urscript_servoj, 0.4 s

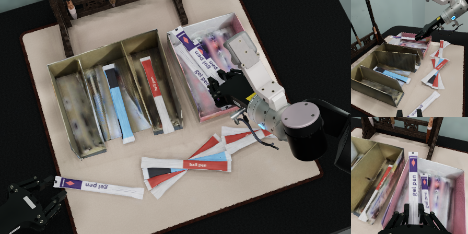R joints 37 48 -58 -103 73 29 -31, 534 -139 91, 73 28 -62, 36 -93 0, 17. L joints -61 79 93 -102 -57 -6 -31, 401 204 122, 41 -79 -46, -89 -46 0, 27. Camera 179 49 1000, 31 -9 -95, -28 -96 0
servoj([0.6520, 0.8378, -1.0188, -1.7942, 1.2785, 0.5022, -0.5417]) # right
rq_move(195) # right
servoj([-1.0692, 1.3736, 1.6246, -1.7737, -0.9937, -0.1042, -0.5358]) # left
rq_move(159) # left

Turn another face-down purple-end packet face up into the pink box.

servoj([0.6643, 0.7911, -1.0438, -1.7067, 1.2834, 0.5399, -0.5208]) # right
rq_move(209) # right
rq_move(158) # left
